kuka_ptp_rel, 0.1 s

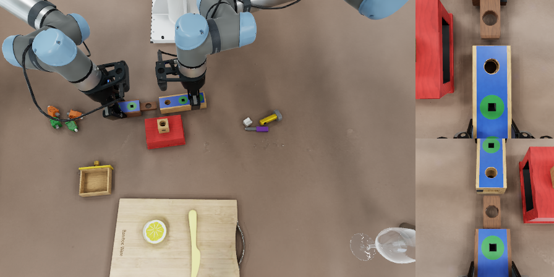R joints 33 -71 93 -58 119 -25, 405 -210 25, -3 26 -97, 99 11 0, 49. L joints -23 -138 -82 -94 -106 10, 379 14 23, 0 1 -100, -99 -11 0, 49. Camera 848 10 803, -39 5 -92, 5 100 4

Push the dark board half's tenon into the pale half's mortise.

R: PTP_REL {A1 -0.07, A2 0.04, A3 -0.06, A4 0.05, A5 -0.06, A6 0.05}
R: GRIP(8.2)
L: PTP_REL {A1 -0.03, A2 -0.03, A3 0.13, A4 -0.09, A5 -0.02, A6 0.02}
L: GRIP(8.6)
